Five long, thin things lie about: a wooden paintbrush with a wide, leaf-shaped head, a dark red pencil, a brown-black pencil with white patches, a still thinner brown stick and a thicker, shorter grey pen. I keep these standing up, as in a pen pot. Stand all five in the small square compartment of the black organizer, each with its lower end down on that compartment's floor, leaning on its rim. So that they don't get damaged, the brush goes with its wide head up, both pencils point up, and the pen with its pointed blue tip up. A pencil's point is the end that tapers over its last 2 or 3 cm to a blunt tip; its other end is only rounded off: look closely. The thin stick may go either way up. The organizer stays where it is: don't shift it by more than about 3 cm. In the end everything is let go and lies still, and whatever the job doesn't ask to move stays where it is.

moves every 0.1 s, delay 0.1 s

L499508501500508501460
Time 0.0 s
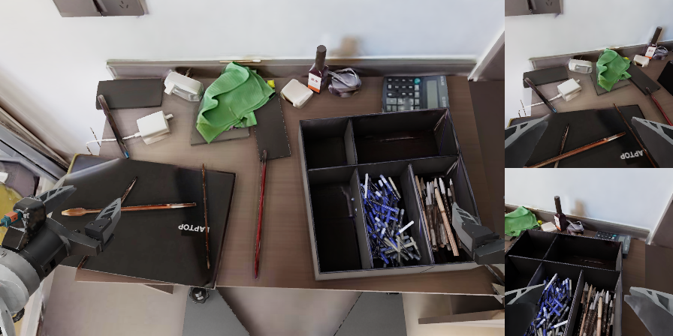C567 R576652300479559578597501525079e565637179 L427651307526557578596497471079e430638184

L499515503499515501460
L495520502498517502469
L496518502499517502487
L496517502498517502500
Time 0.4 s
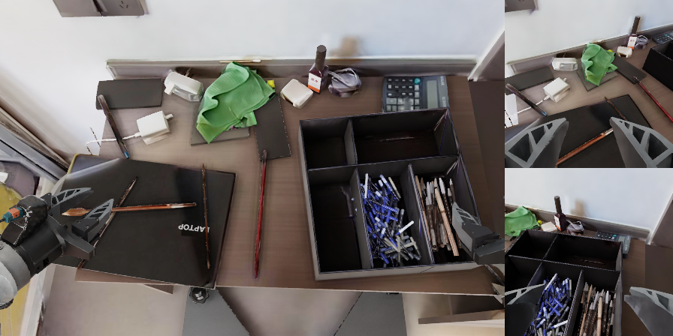C567 R576652300479559578597501525079e565637179 L427656307540558571587499451037e420635187

L497516503498517502500
L497515503499517502500
L497516503499517502500
L497516503499517502500
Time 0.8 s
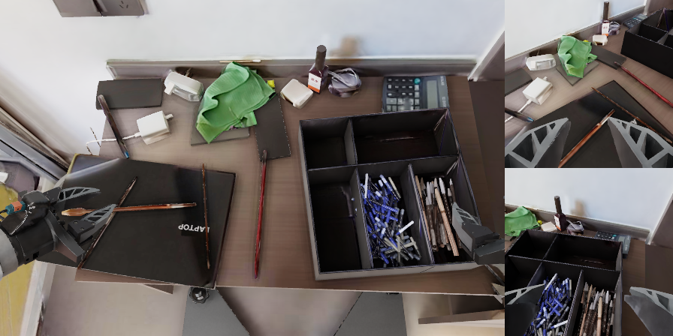C567 R576652300479559578597501525079e565637179 L427663308555561557572500431035e408631194

L497516503499518502500
L497516503498518503500
L497516504498517503500e474482528
L497517504499517503500e476480529
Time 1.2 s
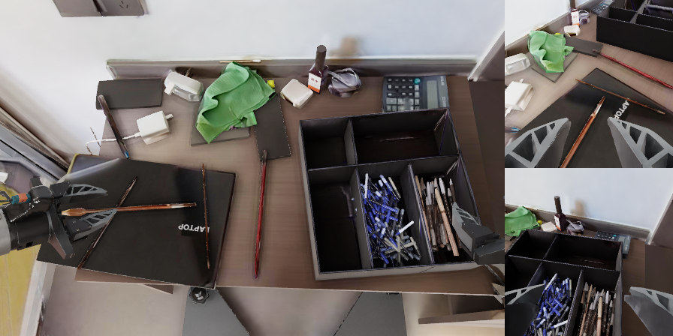C567 R576652300479559578597501525079e565637179 L426669309566563540551502414035e400627205

L496521502499517503500
L497523503498517503500
L496524505498517504500e491488539
L495528508498516505500e495489540
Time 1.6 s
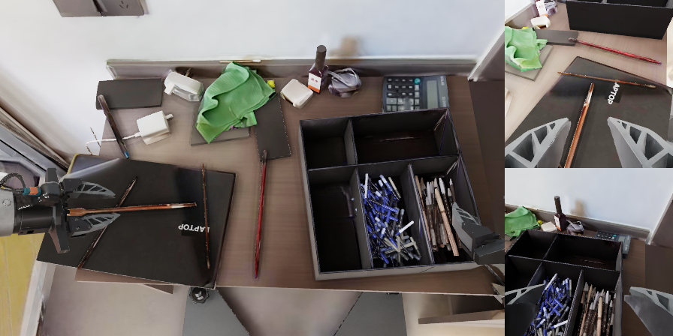C567 R576652300479559578597501525079e565637179 L425677309571567522528502404035e394622218

L493532507498513506500
L496526506498510504500
L497520507499505502500
L496516508499502501500e501494520
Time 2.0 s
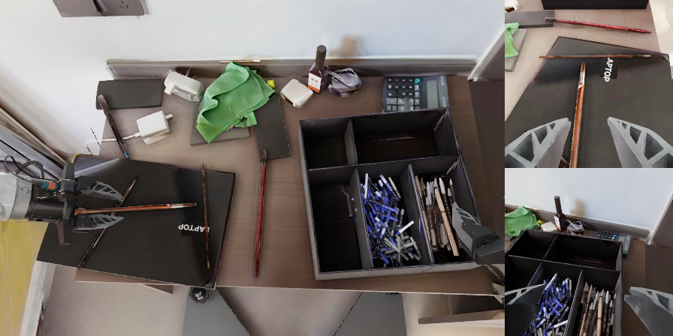C567 R576652300479559578597501525079e565637179 L423689311569572508510502401035e396620232

L496514506499502501500e499491517
L494513504499502503500
L497510504
L499507503500501500500
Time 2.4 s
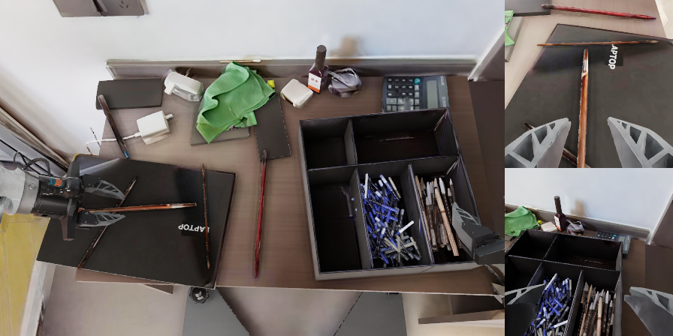C567 R576652300479559578597501525079e565637179 L422694314568573506508501400035e397619238

L498506503
L498505503499501501500e498493509
L498505502e497492509
L496506501
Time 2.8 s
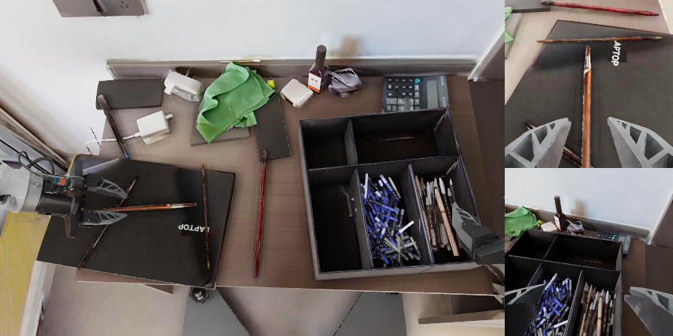C567 R576652300479559578597501525079e565637179 L422696315568573505506500400035e398618241

L498506501
L500503502
hold
Le498496502
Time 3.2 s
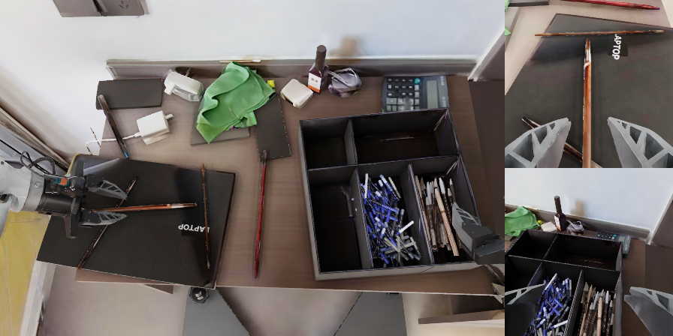C567 R576652300479559578597501525079e565637179 L421698315567574504506500400035e398618243

Le498496502
L498500499
hold
hold
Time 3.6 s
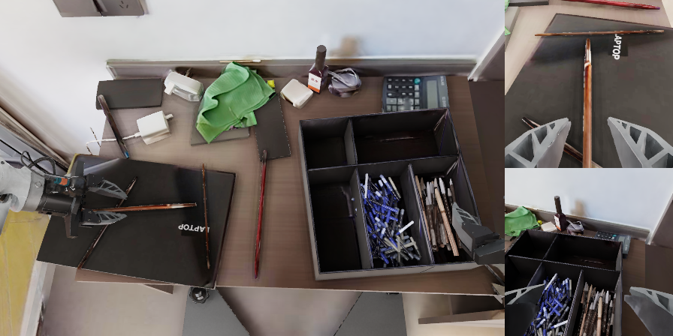C567 R576652300479559578597501525079e565637179 L421698315567574504506500400035e398617243

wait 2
L502502500
L503504500
L504505499500499500500
L503504498
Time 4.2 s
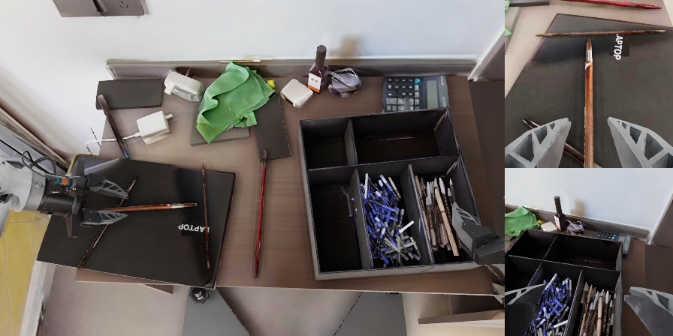C567 R576652300479559578597501525079e565637179 L422699315567574505506501400035e398617243

L501505498
L500505500e498496502
L500506500e498496503
L498506498
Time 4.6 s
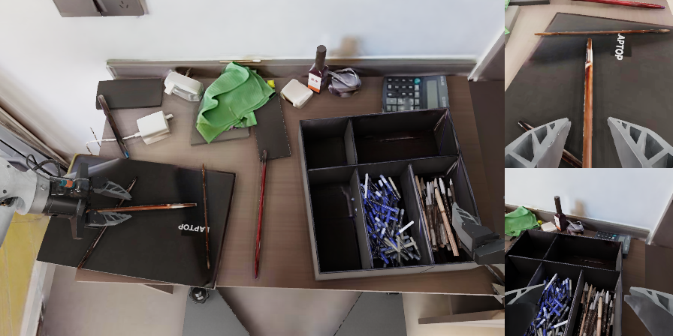C567 R576652300479559578597501525079e565637179 L423701315567574505507501400035e398617243

L498505499
L500505500
L500506500
L500506500
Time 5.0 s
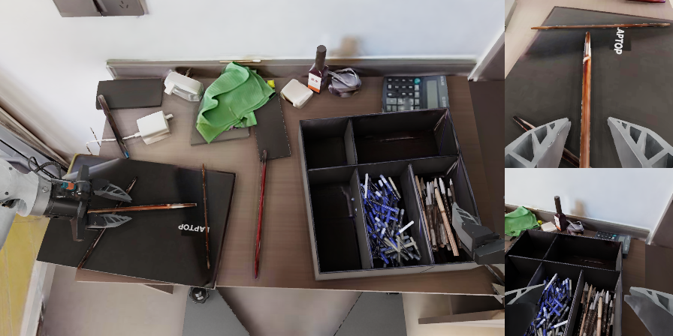C567 R576652300479559578597501525079e565637179 L422703315567574505507500400035e398617244

L499506501
L499503501
L499503500e499497502
L500505500e499497503
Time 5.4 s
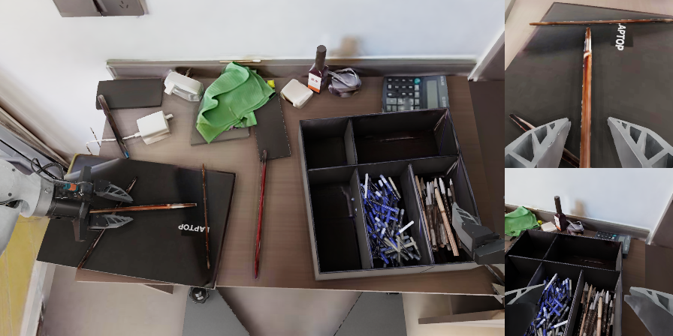C567 R576652300479559578597501525079e565637179 L422704315567574505507500400035e400617246

L498505499
L499504500
L500504500
L500500500
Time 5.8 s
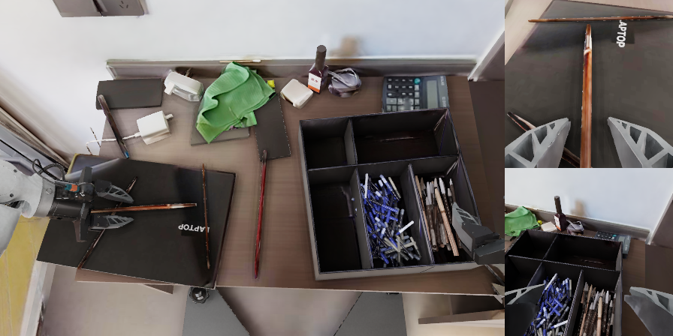C567 R576652300479559578597501525079e565637179 L422705315567574505507501400035e400617247

hold
hold
hold
hold
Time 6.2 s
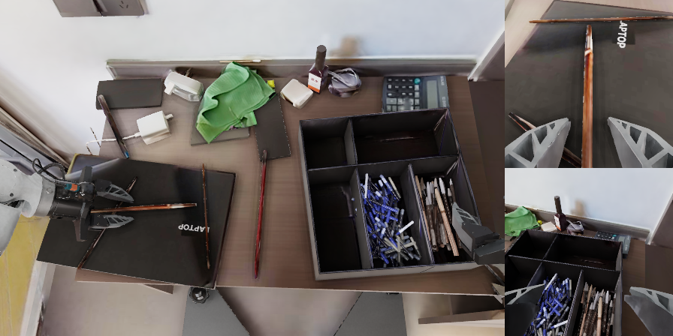C567 R576652300479559578597501525079e565637179 L422705315567574505507500400035e400617247

L500500500
L500500500500500500466
L500500500501500500466
L500500500501500500480
L500500500500500500495
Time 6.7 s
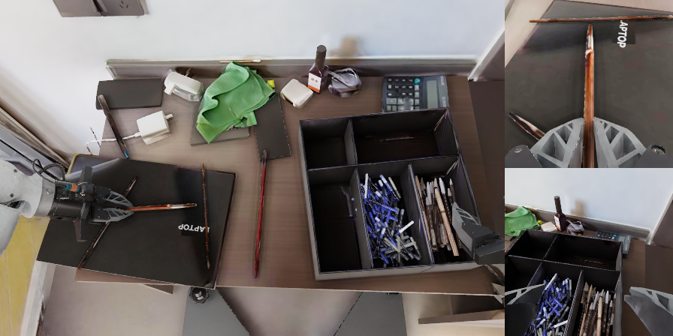C567 R576652300479559578597501525079e565637179 L422705315567574506507501400006e400617247

L500500500500500500495
L500500500500500500495
L500495500
L500490500
L500482501
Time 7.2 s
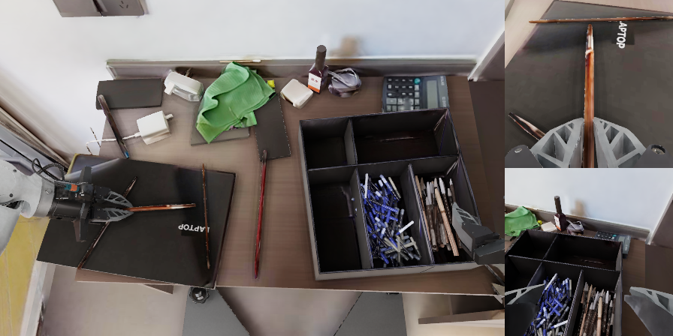C567 R576652300479559578597501525079e565637179 L422704315567574505507501400006e399616246

L501477500
L501484500
L501495500
hold
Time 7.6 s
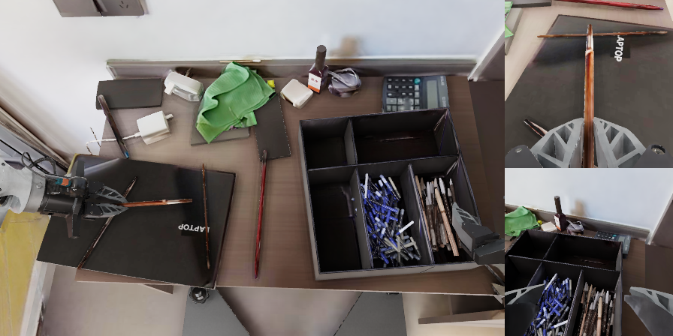C567 R576652300479559578597501525079e565637179 L422698315567574506507501400006e395613243

hold
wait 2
L517488498494495497495
L534477496489489494495
L541474495489488493495
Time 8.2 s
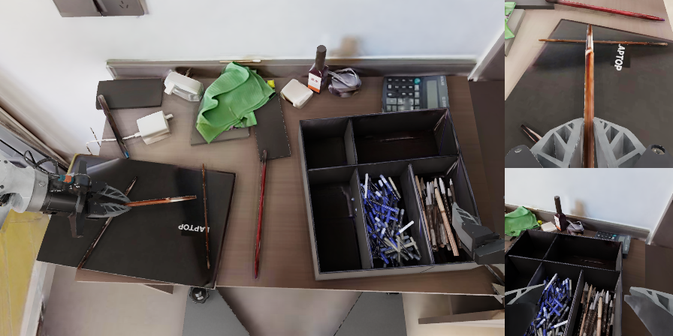C567 R576652300479559578597501525079e565637179 L426695315569573505514494401006e394613241

L538476494488488494495
L535477494488488494495
L533478495488488494495
L531480495488488494495
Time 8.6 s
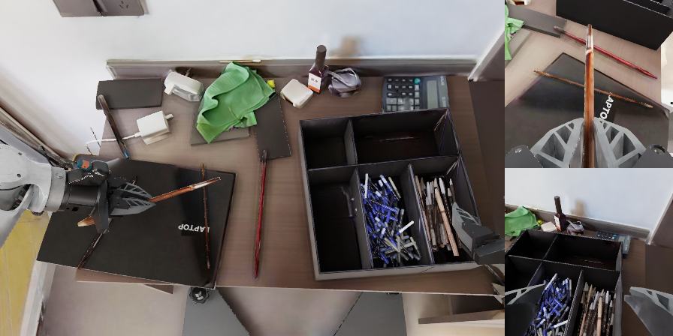C567 R576652300479559578597501525079e565637179 L441685313574567506531474409006e390611235

L531480496488488494495
L530480495488488494495
L529481495488488494495
L528482495488488494495
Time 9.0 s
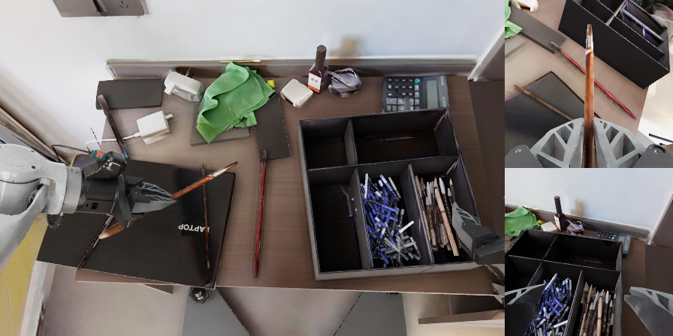C567 R576652300479559578597501525079e565637179 L453677311578563509545455423006e389611232

L528482496488488494495
L528481496488487494495
L527481496488487494495
L527482495488488494495
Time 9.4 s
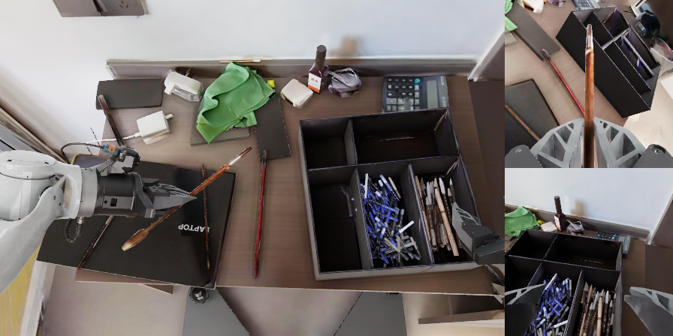C567 R576652300479559578597501525079e565637179 L464670310580558513554438443006e389614228

L527482496488488493495
L527482496489487493495
L526482496489487494495e508511490
L526481496488488494495e503504494
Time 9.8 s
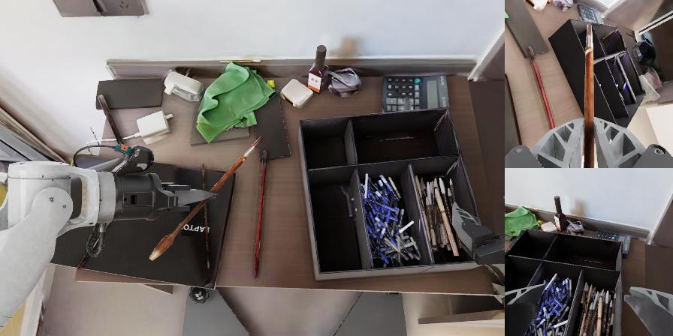C567 R576652300479559578597501525079e565637179 L475663308582554519557425467006e394621223

L525483496488488494495
L527484495488488494495
L527484495488488494495e494493501
L528487495488488494495e495494503
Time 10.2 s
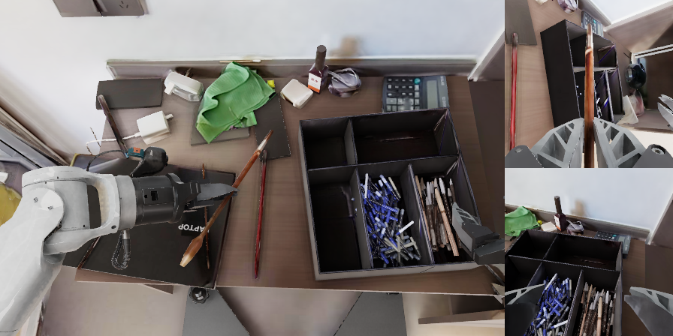C567 R576652300479559578597501525079e565637179 L485656307582551525554416494006e395623221

L528491494488488495495
L532493494488488494495
L533495494488488494495
L534497493488488494495
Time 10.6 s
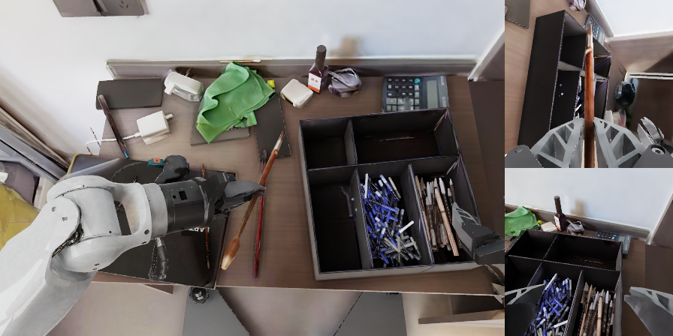C567 R576652300479559578597501525079e565637179 L496653306580550532546414519006e397624221

L535497493488488493495
L536498493487488493495
L536499493487488493495
L537498494488488493495
